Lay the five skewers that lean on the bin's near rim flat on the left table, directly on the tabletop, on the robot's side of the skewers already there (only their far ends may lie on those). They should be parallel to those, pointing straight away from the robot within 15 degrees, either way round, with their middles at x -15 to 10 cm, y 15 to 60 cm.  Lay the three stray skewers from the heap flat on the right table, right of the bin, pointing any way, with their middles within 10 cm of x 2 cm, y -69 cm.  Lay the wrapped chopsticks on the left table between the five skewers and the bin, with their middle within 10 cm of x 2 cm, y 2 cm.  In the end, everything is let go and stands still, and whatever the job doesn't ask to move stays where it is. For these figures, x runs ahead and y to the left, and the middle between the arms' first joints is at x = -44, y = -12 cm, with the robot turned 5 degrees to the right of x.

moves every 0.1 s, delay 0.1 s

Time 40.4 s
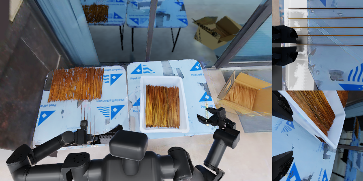C562 R628779348458560568585499553082e602753238 L416820299512599510598487512011e364703246

L501501498
L500501498
L500501498
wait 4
Re508491492
Re516481484
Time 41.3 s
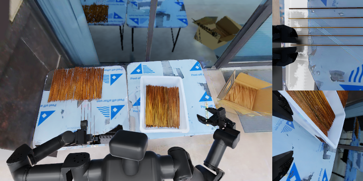C562 R627779349458558569585499553082e604752237 L416821299512599509598487512011e364704247

R501503498e520475481
R500504498e520472482
R500503498e521468483
R501502499
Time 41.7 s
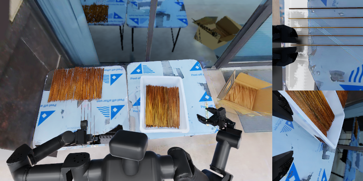C562 R628779348458559569585499553082e609745232 L416821299512599509598487512011e364704247

hold
R499499503
R498499502
R499499501
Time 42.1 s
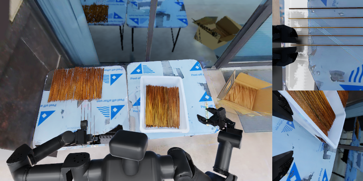C562 R628779348458560568585499553082e611741231 L416821299512599509598487512011e364704247

hold
hold
hold
hold
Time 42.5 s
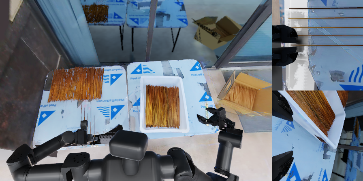C562 R628779348458560568585499553082e612740230 L416821299512599509598487512011e364704246

hold
R510510499496504499462 L495488500
R519520498492508499462 L490476499
R526529497487514498465 L481460503
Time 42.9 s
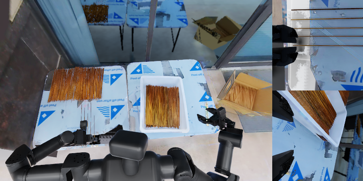C562 R632783347462564567588501548065e613739232 L414817297512599508598487512011e364700243

R530532497484518497479 L476451503
R528529498483519497494 L475450504
R526527498483519498500 L476452504
R525527499483519498500 L481462503
